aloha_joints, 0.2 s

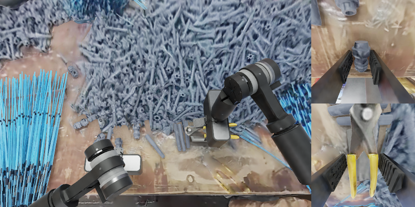R joints -46 89 58 -64 24 101 -62, 571 -155 56, 0 1 -100, 100 1 0, 51. L joints -109 -99 146 -91 -12 108 -59, 448 121 21, 0 0 -100, 0 -100 0, 29. Camera 348 5 746, 42 1 -91, 0 -100 -1
[-1.905, -1.723, 2.541, -1.580, -0.205, 1.883, -1.032, 0.37, -0.802, 1.547, 1.004, -1.111, 0.416, 1.767, -1.080, 0.64]

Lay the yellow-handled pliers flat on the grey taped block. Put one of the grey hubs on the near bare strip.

[-1.906, -1.723, 2.539, -1.579, -0.206, 1.883, -1.033, 0.54, -0.804, 1.546, 1.004, -1.112, 0.416, 1.767, -1.080, 0.75]
